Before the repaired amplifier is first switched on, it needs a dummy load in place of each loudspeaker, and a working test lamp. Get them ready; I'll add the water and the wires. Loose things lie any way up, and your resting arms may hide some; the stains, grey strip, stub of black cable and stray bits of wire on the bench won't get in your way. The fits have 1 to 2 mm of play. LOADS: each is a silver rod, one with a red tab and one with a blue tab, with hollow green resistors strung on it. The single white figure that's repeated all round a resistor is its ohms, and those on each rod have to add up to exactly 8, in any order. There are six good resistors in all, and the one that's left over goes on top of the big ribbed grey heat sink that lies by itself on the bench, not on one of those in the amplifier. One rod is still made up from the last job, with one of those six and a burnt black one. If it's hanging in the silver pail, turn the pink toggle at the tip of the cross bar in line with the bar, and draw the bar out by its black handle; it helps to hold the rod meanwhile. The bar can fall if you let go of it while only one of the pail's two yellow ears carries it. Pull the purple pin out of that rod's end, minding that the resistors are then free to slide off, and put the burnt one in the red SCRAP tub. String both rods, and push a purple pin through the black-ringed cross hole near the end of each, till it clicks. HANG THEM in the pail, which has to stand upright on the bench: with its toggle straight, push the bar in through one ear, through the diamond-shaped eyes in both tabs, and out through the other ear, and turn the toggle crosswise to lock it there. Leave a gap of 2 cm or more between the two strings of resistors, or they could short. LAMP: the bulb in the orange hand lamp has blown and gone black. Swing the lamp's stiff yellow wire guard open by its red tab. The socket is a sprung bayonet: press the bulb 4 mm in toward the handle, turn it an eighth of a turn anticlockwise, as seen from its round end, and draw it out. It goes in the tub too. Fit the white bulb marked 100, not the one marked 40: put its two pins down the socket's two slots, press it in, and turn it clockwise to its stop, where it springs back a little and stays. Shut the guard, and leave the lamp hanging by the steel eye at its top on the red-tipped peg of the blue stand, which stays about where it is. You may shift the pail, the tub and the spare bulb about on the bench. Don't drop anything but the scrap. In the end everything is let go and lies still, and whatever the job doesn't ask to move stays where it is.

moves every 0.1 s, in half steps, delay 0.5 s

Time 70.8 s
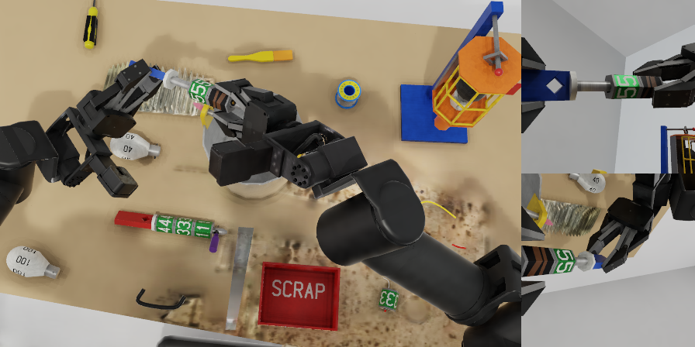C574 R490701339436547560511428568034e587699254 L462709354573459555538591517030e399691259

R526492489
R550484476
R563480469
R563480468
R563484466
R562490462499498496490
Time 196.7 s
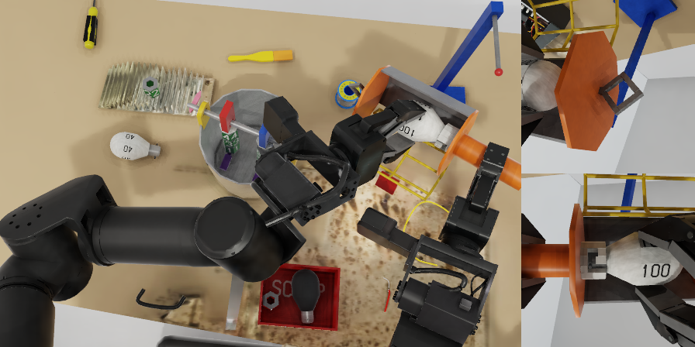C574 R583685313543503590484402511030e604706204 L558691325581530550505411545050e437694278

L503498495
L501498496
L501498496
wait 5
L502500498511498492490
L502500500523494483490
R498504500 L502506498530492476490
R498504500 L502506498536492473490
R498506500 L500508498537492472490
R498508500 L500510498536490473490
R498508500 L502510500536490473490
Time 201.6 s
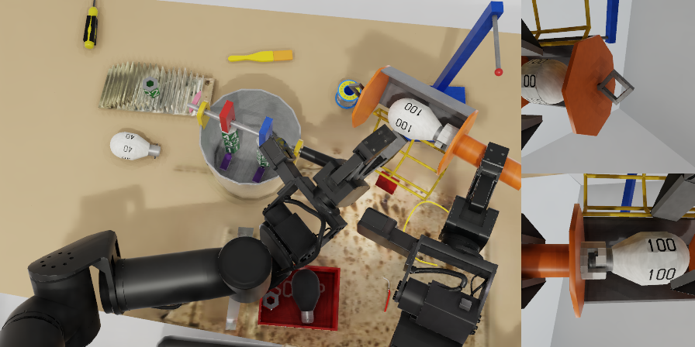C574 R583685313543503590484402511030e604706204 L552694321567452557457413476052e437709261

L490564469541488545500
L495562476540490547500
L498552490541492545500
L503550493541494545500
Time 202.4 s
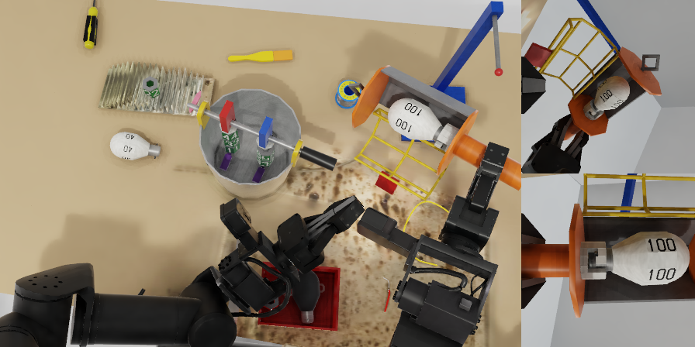C574 R583685313543503590484402511030e604706204 L542718302579464549511429430000e428711255

L512522528530498527500
L512512520521500516500
L508508509512502508500
L502504502
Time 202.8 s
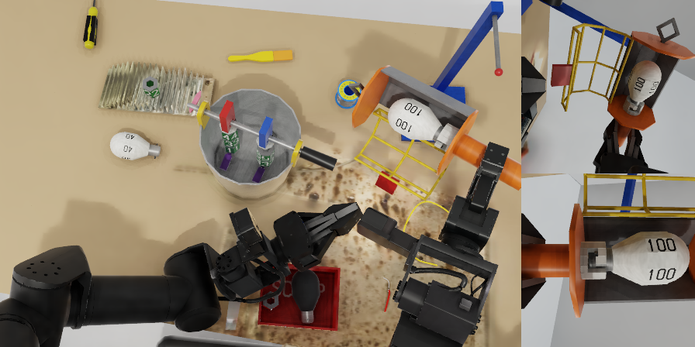C574 R583685313543503590484402511030e604706204 L544727302587476543533463413000e428708259

L501502496
L501502496
hold
hold
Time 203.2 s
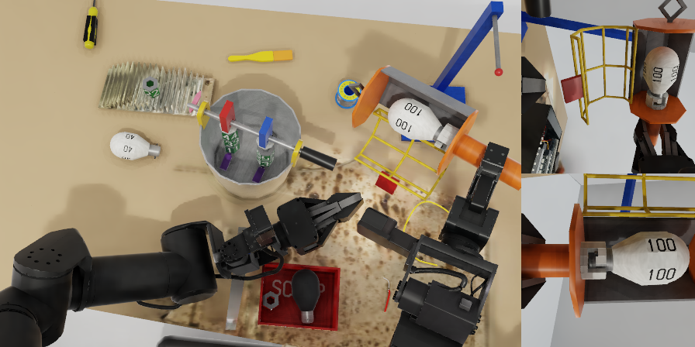C574 R583685313543503590484402511030e604706204 L546731308590483541539486409000e429706263

hold
L501502496
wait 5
L525496512
L549492523
L547480523498498502500
L530478517
L507472503
L490472492498502500500
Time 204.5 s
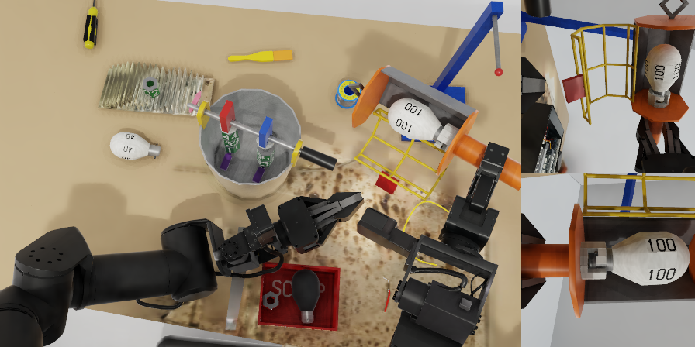C574 R583685313543503590484402511030e604706204 L547732308590483540538487408000e430706264

L479468486496502503500
L475460485494500503500
L472446481494502503500e440476503
L470438479494502503500e435470502
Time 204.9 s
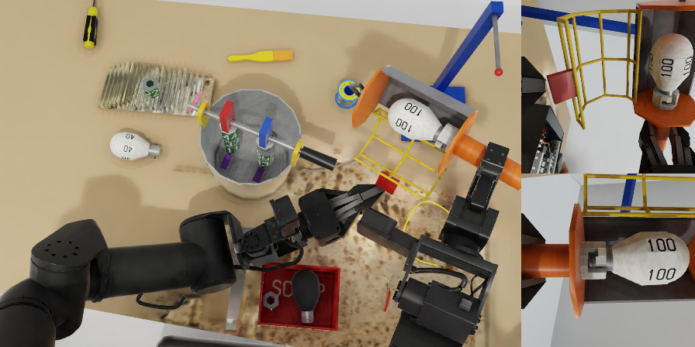C574 R583685313543503590484402511030e604706204 L554729310590485540539487409000e434705266

L471426487494500501500
L474424491494502503500
L479422498494502503500
L485422505494502503500
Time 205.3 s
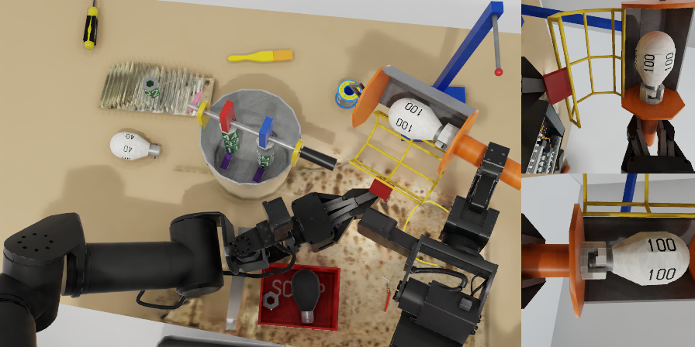C574 R583684313543503590484402510030e604706204 L550724307591489540538485409000e426701268

L490420512494502503500
L491420518495500505500e474462511
L496420523495500505500e482466512
L499420527494502503500
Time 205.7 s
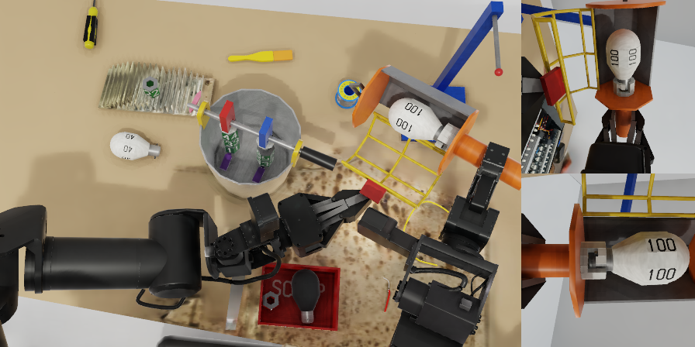C574 R583684313543503590484402510030e604706204 L545711303592495539537481409000e415693270

L504424534496502503500
L510428541496500503500
L519436545496502503500
L524442550497502505500
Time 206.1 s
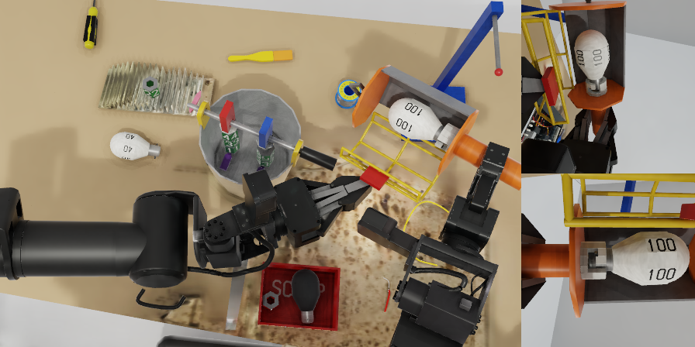C574 R583685313543503590484402510030e604706204 L543697305593501538537477410000e409685273

L525454554497500505500
L527460554496500503500e533484524
L522474543e528492517
L516482532498500500500
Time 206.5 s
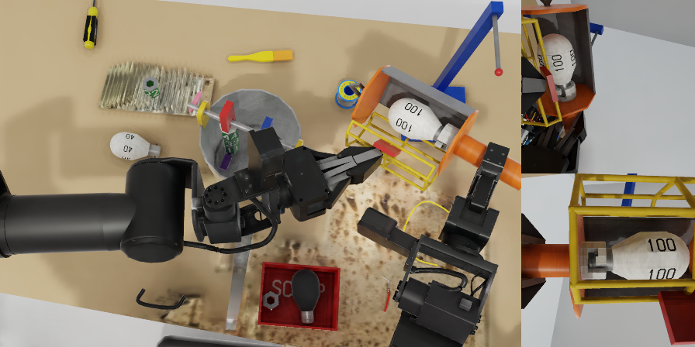C574 R583685313543503590484402511030e604706204 L545685312593506536536473411000e409677277

L515490526
L513490526498500502500
L491490506
L469490488
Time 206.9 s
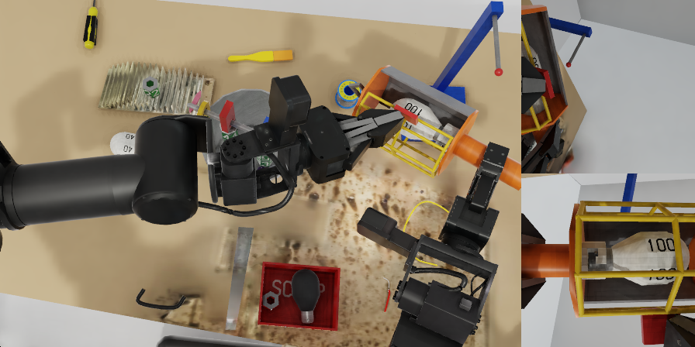C574 R583685313543503590484402511030e604706204 L550677322593511535536471411000e415672283

L477494488
L493498495
hold
hold
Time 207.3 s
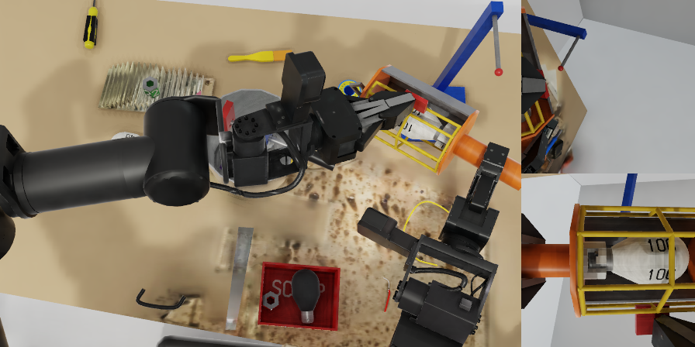C574 R583685313543503590484402511030e604706204 L553676326593512534536470412000e418671285

hold
L472490491500498500540
L444484484500498500540
R491518504509496515490 L447460508500498500540
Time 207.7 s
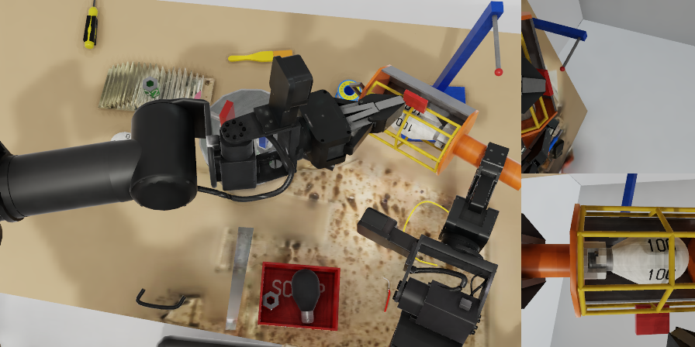C574 R583685313543503590484402511030e604706204 L549675325593512534536470412000e414670284

R483540509515492528490 L464438533500500500531
R481556510512490532490 L475434537504498499519
R483550509514490532490 L480452532504498499509
R485542509514490530490e484508470 L490478514
R487542507512492528490e477510454 L495490507
R495544505512492530490
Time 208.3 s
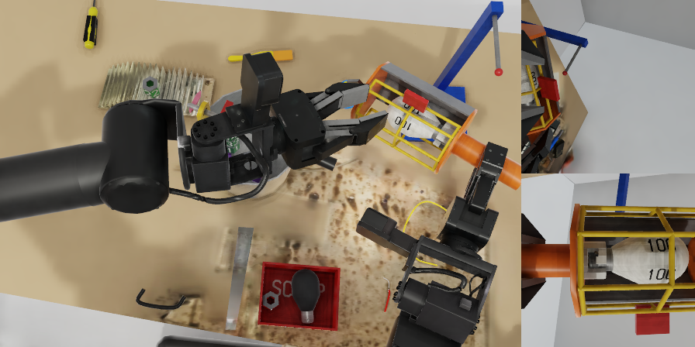C574 R582687314541501591491401505030e603706204 L541670325593513535537469412046e407667281

R496544509514490530490 Le502508500
R504550509515490538490 Le502508500
R507564513515488544490
R515568513515488546490
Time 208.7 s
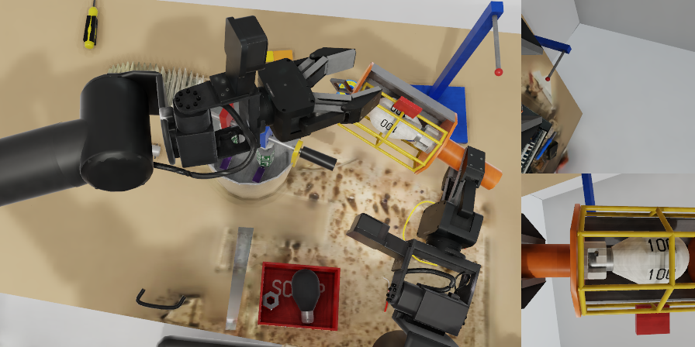C574 R579697316533500594514401495030e601707200 L538662329593512535537470412059e406663281

R517570515515488548490
R522570518513488548490
R524572520514486550490
R529570523514486552490
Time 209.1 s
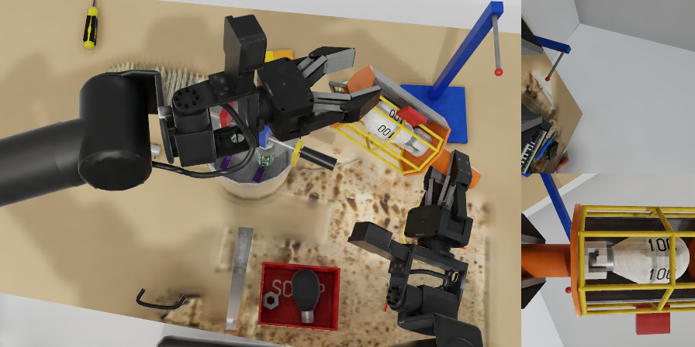C574 R576707319524497597542410487030e597708191 L537662329593512535537470412059e406663281

R531570525512486553490
R536568528513486555490
R538568529511486555490
R541562531508488551490
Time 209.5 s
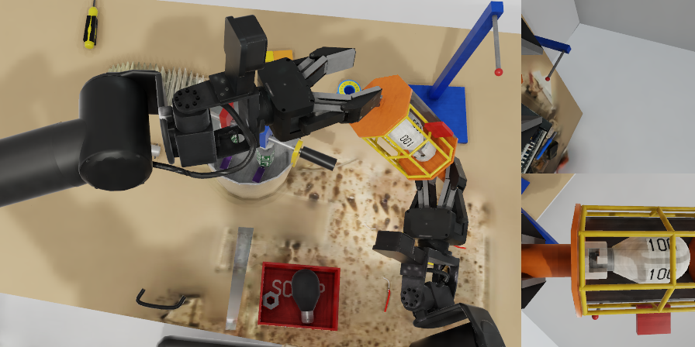C574 R577721322515493599573434484030e593709187 L537662329593512535537470412059e406664281

R541552533507490548490e460524569
R529532547506494529490e465518570
R520514559503500516490
R509496559503500507490
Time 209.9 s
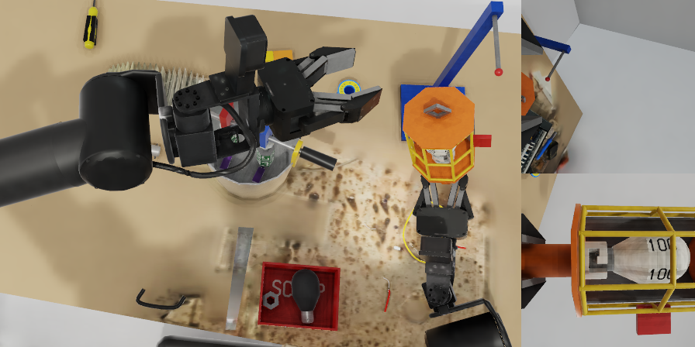C574 R584735327507488599595471489030e590713195 L537662329593512535537470412059e406664281

R502494553
R499494529
R498494511
hold
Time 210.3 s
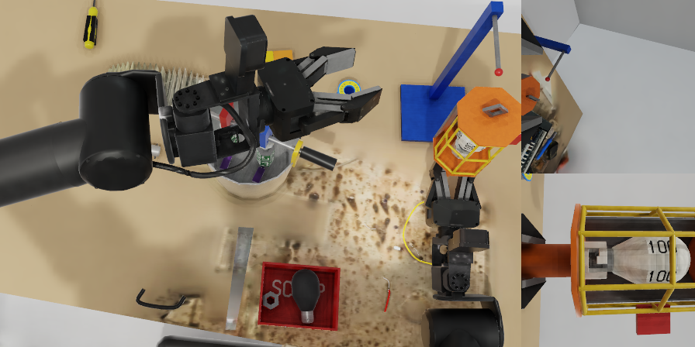C574 R591745335505486599600499495030e583717208 L537662329593512535537470412059e406664281

R496496501
R496496501
R498496500
hold
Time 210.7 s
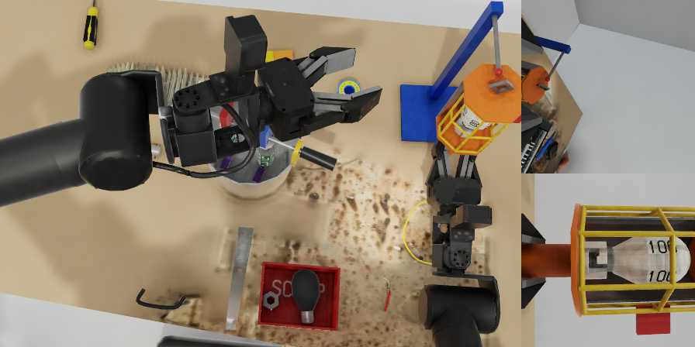C574 R592745343506485599600500494030e581717217 L537662329593512535537470412059e406664281

hold
R496498513502498500490
R494496523504496499490
R495494529
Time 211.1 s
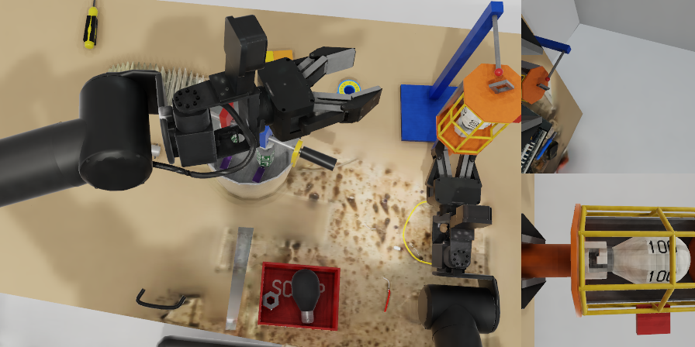C574 R592745343506485599600500494030e581717217 L537662329593512535537470412059e406664281

R499496529
R499496527
R499496527
R499498527
R499500527e500488541
R499502527e497486545
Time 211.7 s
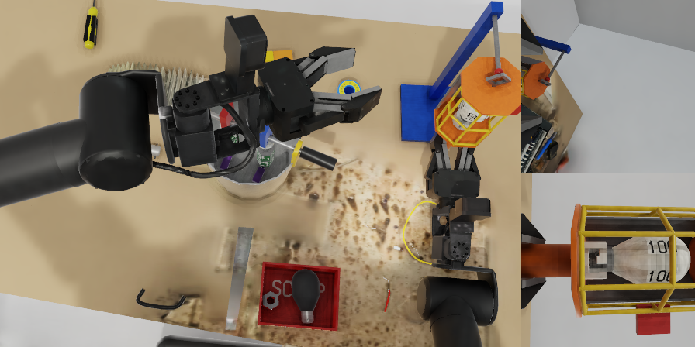C574 R591745346504484599600500496030e580717222 L537662329593512535537470412059e406664281

R497504527
R497502517
R500498508
hold
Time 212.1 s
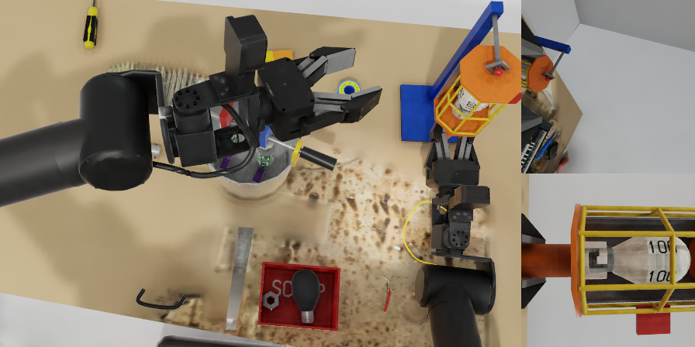C574 R591745352504484599600500496030e578716229 L537662329593512535537470412059e406664281

hold
hold
hold
R498498500500500500530
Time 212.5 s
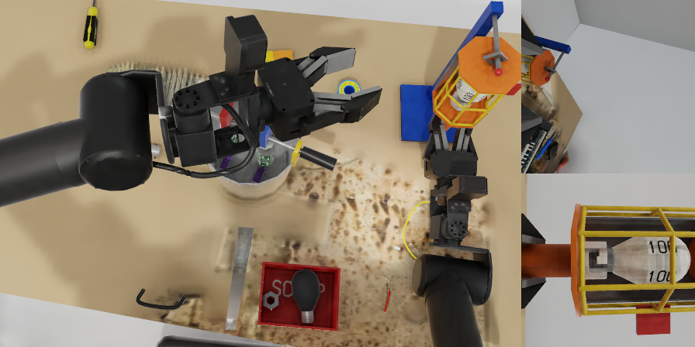C574 R591746355504484599600500496030e577714236 L537662329593512535537470412059e406664281

R500498498500500500530
R500502498500500500525
R501510496498500500508
R500508498
R500506498
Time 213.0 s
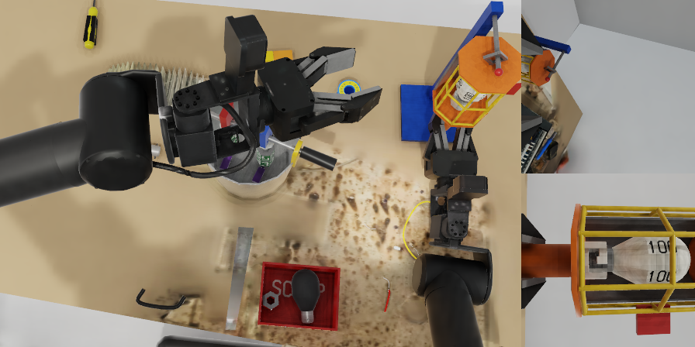C574 R591746356504484599600500496032e577714236 L537662329593512535537470412059e406664281

R500506498
R500506498
R500508498
R500508498
